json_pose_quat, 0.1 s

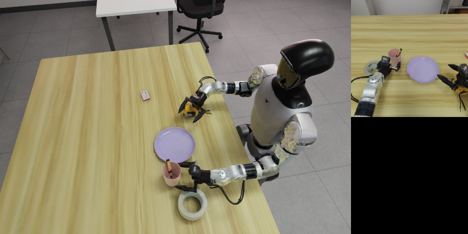R 320 -136 108, 72 64 -29, -66 75 1, 83. L 407 133 76, 92 -28 -28, 29 96 1, 84. Camera 469 428 904, -10 -58 -81, -99 16 0
{"right": {"position": [0.320, -0.136, 0.108], "rotation": [0.558, -0.281, 0.751, 0.215], "gripper": 0.083}, "left": {"position": [0.407, 0.133, 0.076], "rotation": [0.595, 0.122, 0.790, -0.083], "gripper": 0.084}}

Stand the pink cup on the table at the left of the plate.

{"right": {"position": [0.319, -0.136, 0.108], "rotation": [0.557, -0.281, 0.751, 0.214], "gripper": 0.084}, "left": {"position": [0.393, 0.134, 0.089], "rotation": [0.598, 0.119, 0.787, -0.093]}}
